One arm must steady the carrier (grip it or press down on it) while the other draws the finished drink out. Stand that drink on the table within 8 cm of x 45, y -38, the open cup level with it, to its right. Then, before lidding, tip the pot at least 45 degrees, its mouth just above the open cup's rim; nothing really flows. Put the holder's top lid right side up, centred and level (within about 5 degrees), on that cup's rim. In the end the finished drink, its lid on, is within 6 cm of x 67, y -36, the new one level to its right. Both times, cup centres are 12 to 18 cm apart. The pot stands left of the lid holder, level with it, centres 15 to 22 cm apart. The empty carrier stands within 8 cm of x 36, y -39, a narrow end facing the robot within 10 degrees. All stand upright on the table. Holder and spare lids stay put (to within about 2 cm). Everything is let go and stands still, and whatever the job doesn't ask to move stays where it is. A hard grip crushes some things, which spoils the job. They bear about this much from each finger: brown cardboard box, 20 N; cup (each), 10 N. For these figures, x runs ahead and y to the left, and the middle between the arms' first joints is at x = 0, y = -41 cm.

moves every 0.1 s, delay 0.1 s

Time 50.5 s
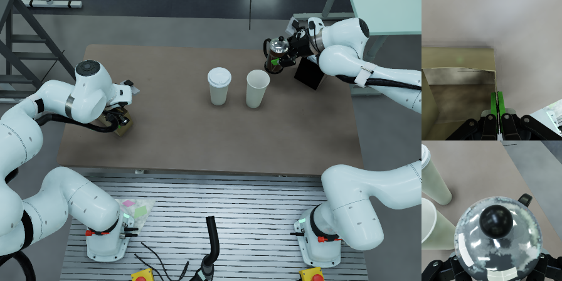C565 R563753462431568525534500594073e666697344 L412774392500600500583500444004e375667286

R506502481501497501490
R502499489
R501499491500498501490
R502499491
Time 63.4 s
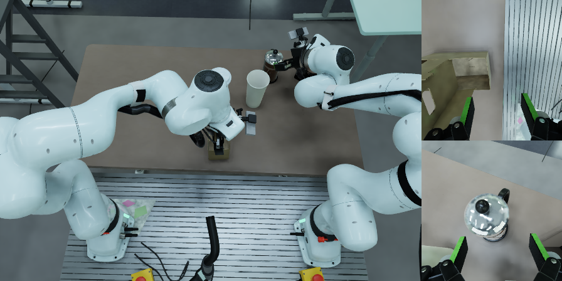C565 R573758459466573559589505546089e632665328 L508743360510599501502501400070e395658306

R516487496489511497500 L508468514502497490509
R518487494487513498500 L506473521502497488500
R512491496491509498500 L502486516501498492500
R513490497492508498500 L497494518501499493500
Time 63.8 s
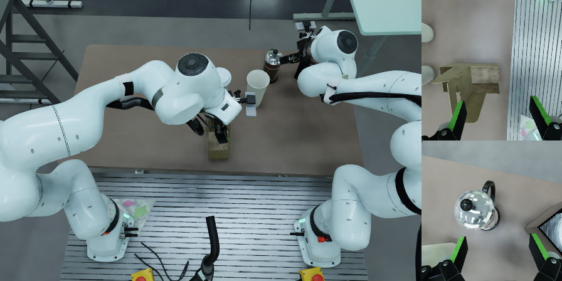C565 R580752457477583550595509529089e628662321 L512728367527596505507503400090e391659305

R516492496489512498500 L497496524502498491500
R524486499486514497500 L492494536502497488500
R523484502486514498500 L490497535502497489500
R524491504486514498500 L493497533502497489500
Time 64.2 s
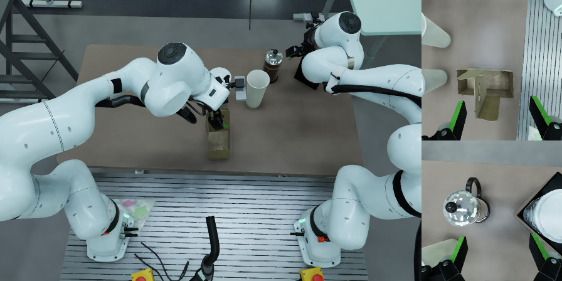C565 R587747456486591540599511511089e625661320 L510726378539592507511503401090e387659304

R525494506486513498500 L493498534502497488500
R526494511486513498500 L491497534502498488500
R525495511487512498500 L492497533502498489500
R515496509492507498500 L497498518501499494500
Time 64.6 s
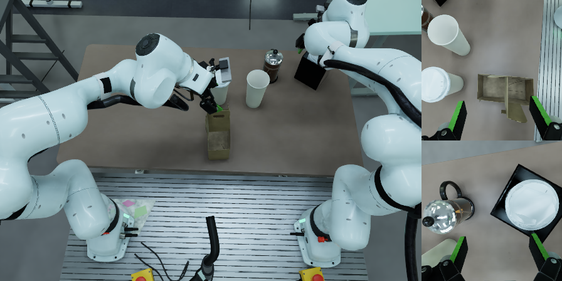C565 R598745458494597523599509489089e611660326 L507724393553584511516504401090e385660306

R514498510492508499500 L497501518501499494500
R525498511489512500500 L496503524502498491500
R535495514485513500500 L490510532502497489500
R525494516486513499500 L491515527502498490500e501500510
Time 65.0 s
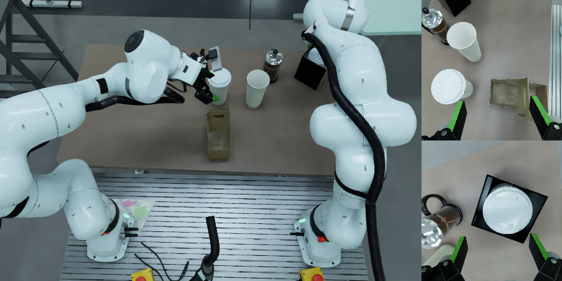C565 R608744462499600510596504472089e588666338 L504724402562577514519503402090e383660309

R512495510492508499500 L494517523502498491500e502499512
R504496503 L492521524502498491500
R496498499 L491526522502498492500
L491527521502498492500
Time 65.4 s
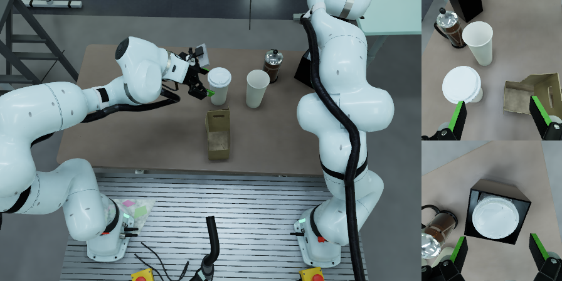C565 R612743466500600500593500464089e584674350 L501732412571568517522502402090e383660315

R502500499 L491528521502498492500
L491527522502498492500
L495516514502499495500
L496513512501499496500
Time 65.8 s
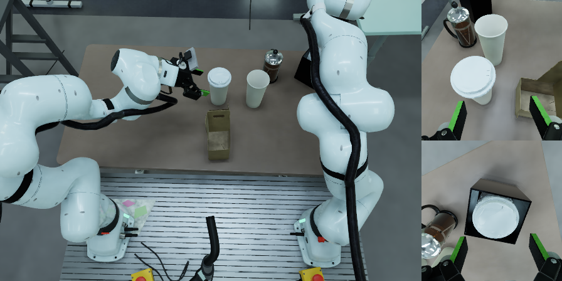C565 R612743466500600500593500464089e584674350 L497743420577560520524501403090e383661324

L496513512501498496500
L492519515502498495500
L497510509501499497500
L498507508501499498500
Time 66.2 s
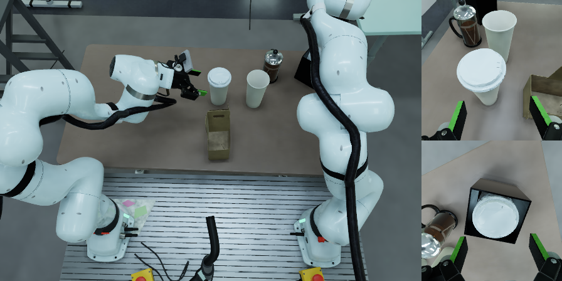C565 R612743465500600500593500464089e584674350 L495748424580555522526501403090e383662329

L497507507
L497509507501499498500
L498507506
L498506506501500498500
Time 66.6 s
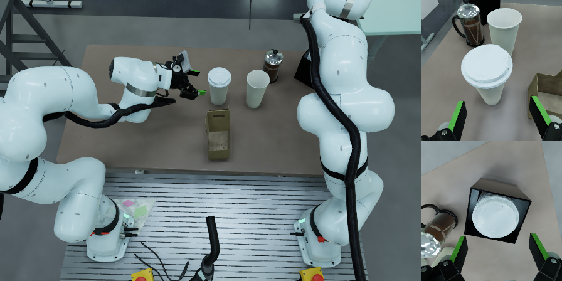C565 R612743465500600500593500464089e584674350 L494751426582553523527500404090e384662331

L498506506
L498506506500499498500
L498506505
L499504503
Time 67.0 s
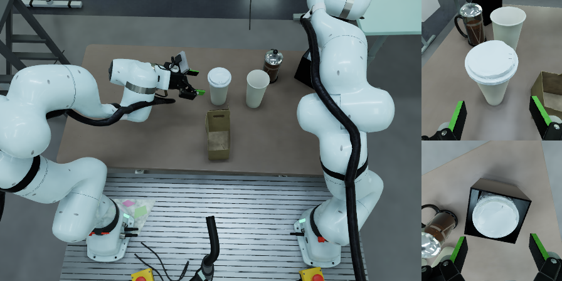C565 R612743465500600500593500464089e584674350 L493754428583550523527499404090e385663333

L499501503
hold
hold
hold
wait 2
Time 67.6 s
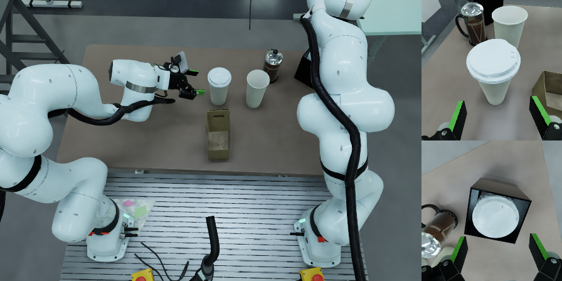C565 R612743465500600500593500464089e584674350 L493754429583550524528500404090e386663333

hold
hold
R500506500
R499512500
R498520500500501500500
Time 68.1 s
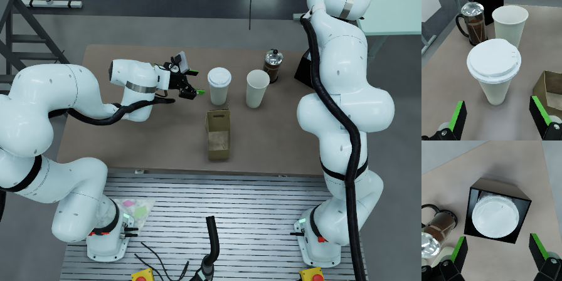C565 R612743465500600500593500464089e584674350 L493754429583550524528500404090e386662333

R498521501501502500500
R498519501
R499511501
R499509501
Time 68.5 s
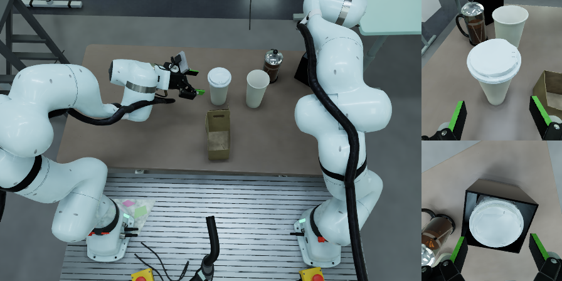C565 R612751465500600500592500462089e582674349 L493754429583550524528500404090e386662333

R500509502
R500511502
R500507502
R499506502
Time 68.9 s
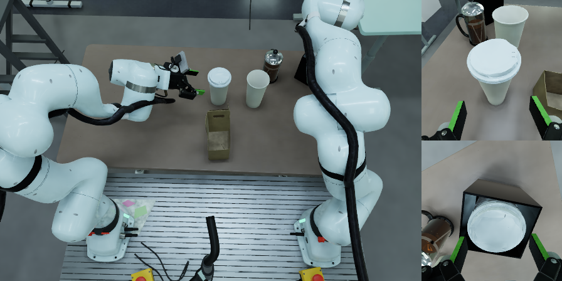C565 R612754465500600500592500462089e582674350 L493754429583550524528500404090e386662333

R500507502
R500510502
R500508502
R500504502
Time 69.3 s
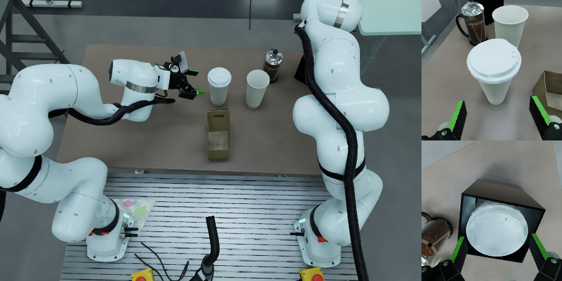C565 R612756465500600500592500462089e581675350 L493754429583550524528500404090e386662333

hold
hold
hold
hold
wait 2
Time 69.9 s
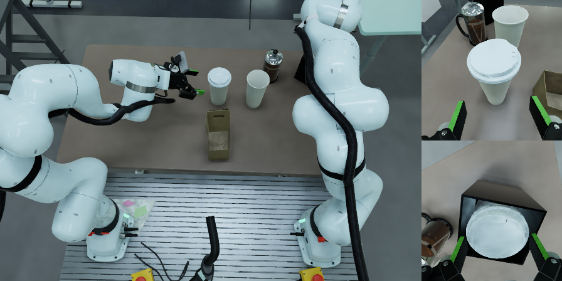C565 R612757465500600500592500462089e581675350 L493754429583550524528500404090e386662333

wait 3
R500500500500501500482
R500500500500501500482
R500500500500500500485
R500500500500500500494
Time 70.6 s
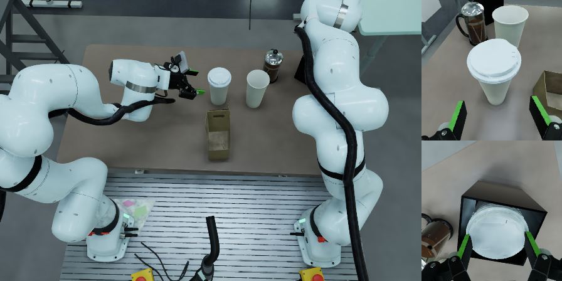C565 R612757465500600500592500461076e581675350 L493754429583550524528500404090e386662333

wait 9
R500494499
R500488499
R496480498500498500490
R493476496500496500490
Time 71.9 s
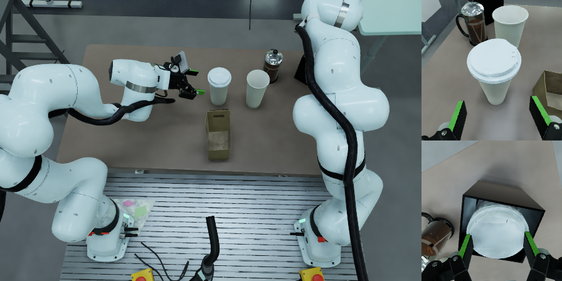C565 R611754465500600500592500462074e582674350 L493754429583550524528500404090e386662333

R482482490500491499490
R475489485500487499490
R469494482500485499490
R471494483500485500490
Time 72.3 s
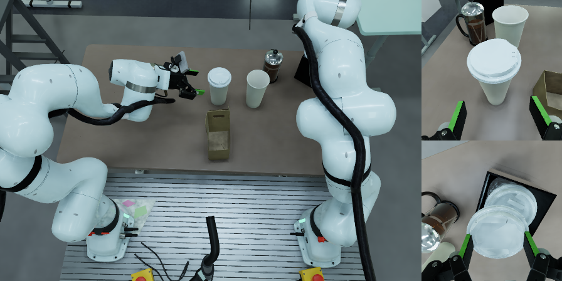C565 R605748462500600500596500473074e583671345 L493754429583550524528500404090e386662333

R473494483500485500490
R472494483500485500490e503490480
R471494483501484500490e503491480
R471494484501484500490
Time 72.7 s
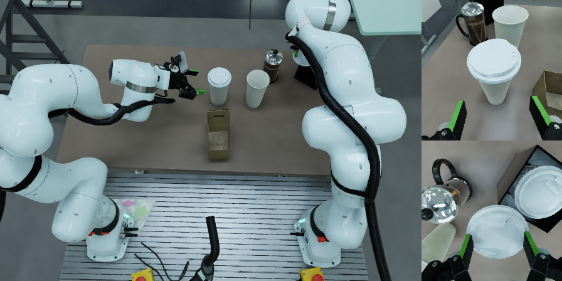C565 R590746455500600500600500498074e585666336 L493754429583550524528500404090e386662333

R471494483501485500490
R472494483500485500490
R472494484500485499490
R472494485500485499490
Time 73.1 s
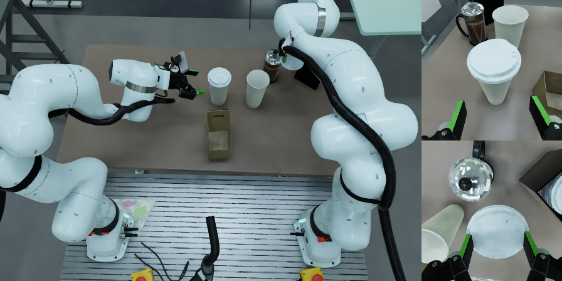C565 R577744448500600500598500520074e588663330 L493754429583550524528500404090e386662333

R471494483500484500490
R471494483500484500490
R472494484501485500490
R471494484501485500490
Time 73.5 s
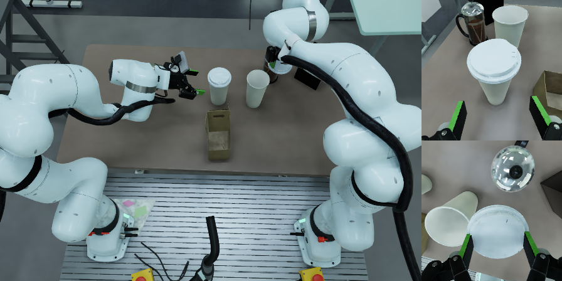C565 R565742442500600500591500542074e594661327 L493754429583550524528500404090e386662333

R473495485500486500490
R478495488500488500490
R483496491500491500490
R490497495501495500490
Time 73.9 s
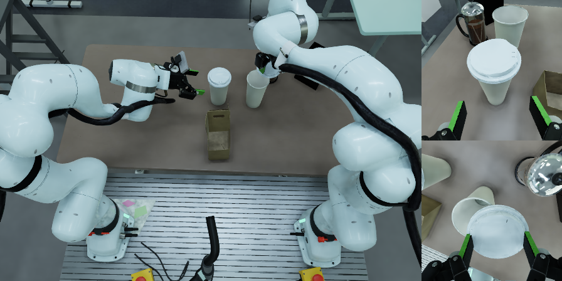C565 R554740436500600500581500558074e597660325 L493754429583550524528500404090e386662333

R494497496500496500490
R492498496500495500490
R489497495500495500490
R492497496500496500490
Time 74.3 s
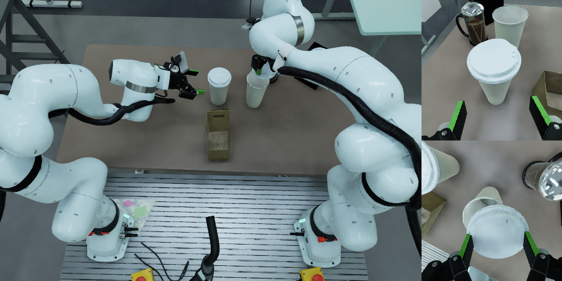C565 R550739434500600500577500564074e598660325 L493754429583550524528500404090e386662333

R495498497500496500490
R494498497500496500490
R493498496501497500490
R494497497501497500490
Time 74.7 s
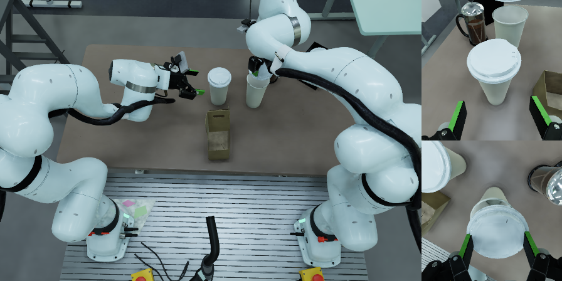C565 R547739433500600500574500568074e598660325 L493754429583550524528500404090e386662333

R497498498
hold
hold
hold
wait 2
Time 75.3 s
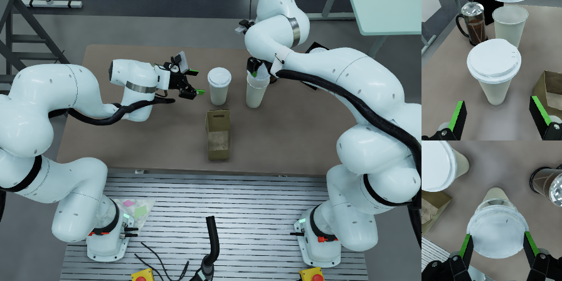C565 R546738432500600500572500569074e598660325 L493754429583550524528500404090e386662333

hold
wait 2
R500505500
R501511500
R501518499
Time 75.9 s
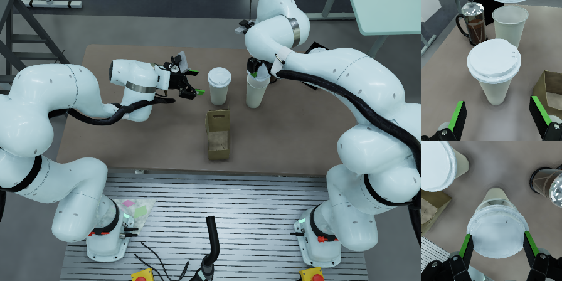C565 R546739432500600501572500569074e599660325 L493754429583550524528500404090e386662333

R501517500
R501514500
R500511501
R500508501
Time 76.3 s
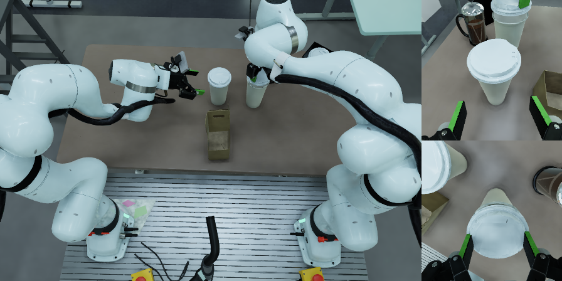C565 R546745431500600501572500569074e599660325 L493754429583550524528500404090e386662333

R500507501
R500506501
R501506501
R501507501
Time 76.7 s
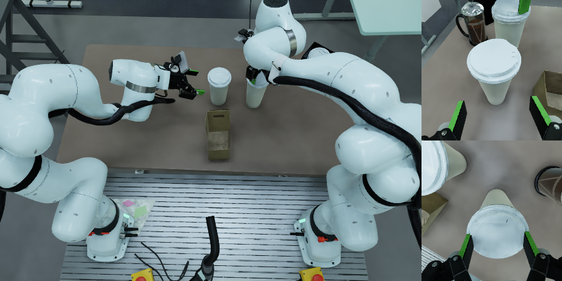C565 R546748431500600501572500569074e598660325 L493754429583550524528500404090e386662333

R500507501
R500506501e491501499
R500503502
hold
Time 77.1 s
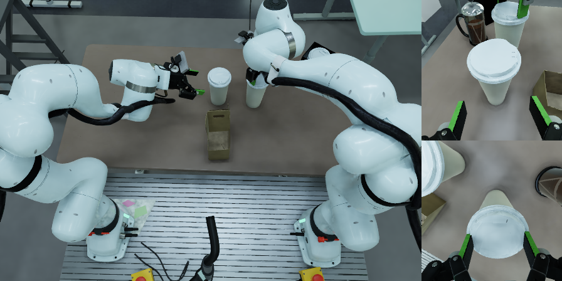C565 R546750431500600501572500569074e597660325 L493754429583550524528500404090e386662333

hold
hold
hold
R501500500499500499515
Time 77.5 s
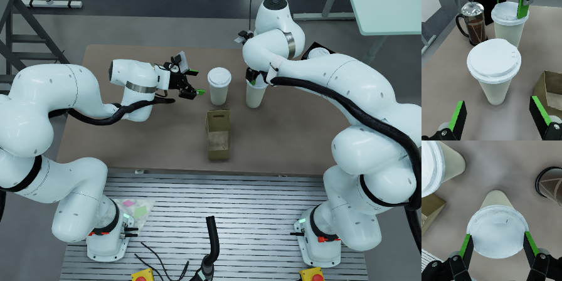C565 R546750432500600501572500569074e596660324 L493754429583550524528500404090e386662333

R501500500499500499515
R500499500500500500515
R499497501500500501507
R501496500
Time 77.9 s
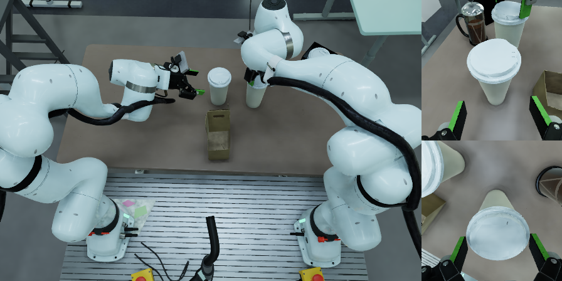C565 R546751432500600500572500569089e594660324 L493754429583550524528500404090e386662333

R501497500
R500488500
R500478500
R503477498503498504500
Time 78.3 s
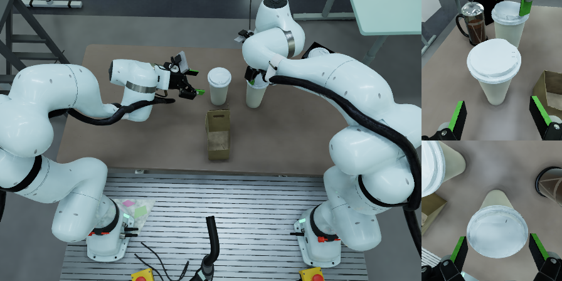C565 R546748432500600500572500569089e598660325 L493754429583550524528500404090e386662333

R506483498505496508500
R509498496508495513500
R513505497510495514500
R509509495511494514500
